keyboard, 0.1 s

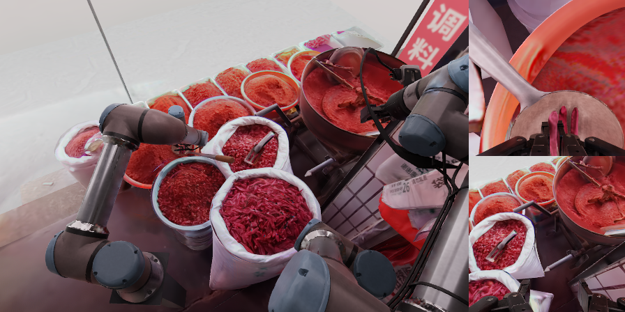R 426 577 516, -5 90 43, 100 4 3, 58. L -262 1265 881, 0 100 -1, -98 0 -19, 11. Camera 1297, 2 84 55, 100 -3 0

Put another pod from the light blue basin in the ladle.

R> x1 L> a1 f1
